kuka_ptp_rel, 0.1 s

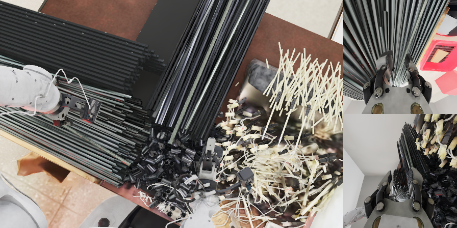R joints -103 -95 63 -115 -31 19 7, 416 20 247, 90 39 -21, -8 -31 -95, 44. L joints 124 41 -70 -110 32 -19 2, 256 432 158, 3 -16 -99, -95 -32 2, 29. Camera 224 31 1216, 20 14 -97, 56 -83 0

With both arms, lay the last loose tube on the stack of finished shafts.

R: GRIP(44.4)
L: PTP_REL {A1 0.04, A2 -0.33, A3 0.84, A4 0.63, A5 1.53, A6 0.05, A7 1.02}
L: GRIP(30.6)
